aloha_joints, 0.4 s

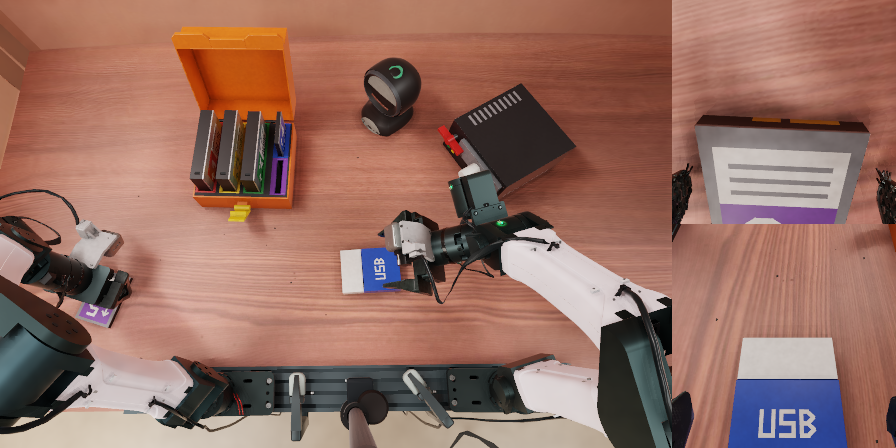R joints 16 86 38 -24 -52 -68, 218 -53 94, -3 81 -59, 100 3 -1, 90. L joints 50 105 59 -45 -1 67, 190 482 20, -1 -1 -100, -28 -96 2, 90. Camera 58 28 787, 31 1 -95, -1 -100 -2
[0.875, 1.840, 1.038, -0.782, -0.009, 1.165, 0.99, 0.285, 1.508, 0.662, -0.419, -0.906, -1.184, 0.99]

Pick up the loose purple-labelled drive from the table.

[0.875, 1.845, 1.032, -0.772, -0.009, 1.165, 0.99, 0.285, 1.507, 0.662, -0.419, -0.906, -1.184, 1.00]
